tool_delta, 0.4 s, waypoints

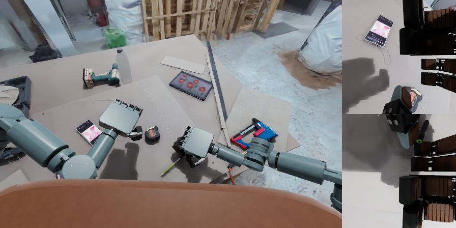R 78 679 306, 2 100 2, 62 0 -79, 5, tips -71 -83 98, -69 -99 104, -43 -100 95, -14 -81 61, 5 -92 53. L -139 549 363, -21 97 7, -7 -9 99, 36, tips -72 77 105, -75 122 111, -52 134 111, -12 82 61, 8 91 53. Base. Camera 687, 2 79 61, 100 -3 0

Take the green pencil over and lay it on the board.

R498501505500500500512t499503504i499498502m495485511r500500500l500500500 L500500500500500500503t500501499i500500500m500500500r500500500l500500500 B500500500
